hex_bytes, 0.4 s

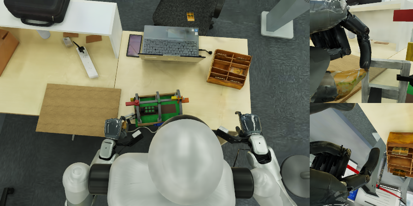R 395 1135 298, -4 91 42, -8 -42 90, 58, tips 24 99 131, 18 162 138, 2 107 74, -19 110 78, -39 109 74. L -155 1225 330, 26 79 56, 22 51 -83, 2, tips 56 -120 108, 53 -130 124, 28 -105 67, 7 -114 72, -12 -119 68. Camera 1323, 0 94 33, 100 0 0

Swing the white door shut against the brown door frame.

8008008008008008005958008008008008008008008008008008008008008008007E37AD825800800800F8D800800800800800800800800800800800800800800800
